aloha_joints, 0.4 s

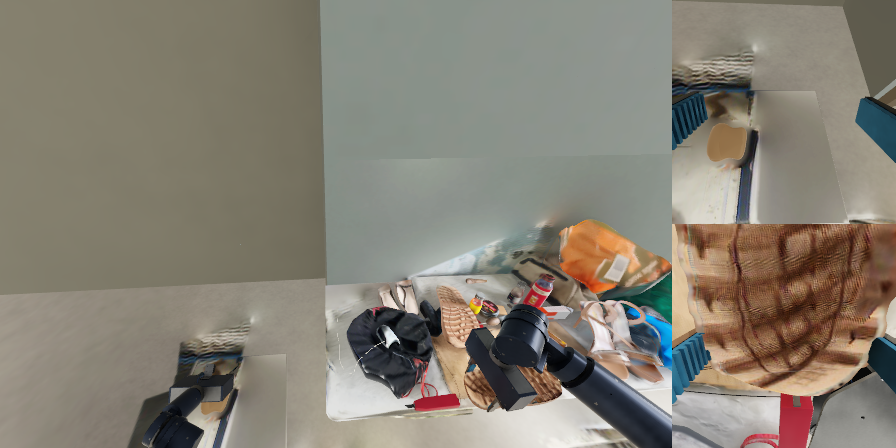R joints 128 -69 45 91 41 -104 -55, 444 -399 35, 0 0 -100, -99 -14 0, 85. L joints -83 -98 95 -69 29 17 -26, 572 415 -137, 74 0 -68, 2 -100 3, 91. Torso joints 423. Base. Camera 145 1 758, 85 0 -53, 0 -100 0
[-1.450, -1.707, 1.653, -1.213, 0.508, 0.302, -0.460, 0.99, 2.234, -1.199, 0.787, 1.587, 0.717, -1.820, -0.954, 0.92, 0.423, 0.000, 0.000, 0.000]

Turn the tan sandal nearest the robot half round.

[-1.450, -1.707, 1.653, -1.213, 0.508, 0.302, -0.460, 0.99, 2.235, -1.199, 0.790, 1.591, 0.718, -1.827, -0.954, 0.49, 0.423, 0.000, 0.000, 0.000]
